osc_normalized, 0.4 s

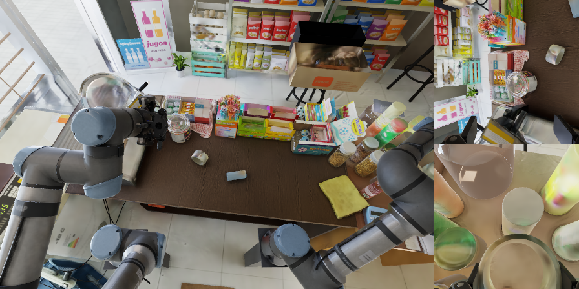R 435 -1079 157, 41 2 -91, 6 -100 0, 82. L 334 140 509, 64 -15 -75, -75 10 -66, 88. Camera -120 -49 1085, 53 -2 -85, -1 -100 1

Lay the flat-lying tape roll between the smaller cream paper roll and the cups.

[-0.003, 0.005, 0.006, -0.002, -0.004, -0.001, 0.05, 0.000, 0.000, 0.000, 0.000, 0.000, 0.000, -1.00]
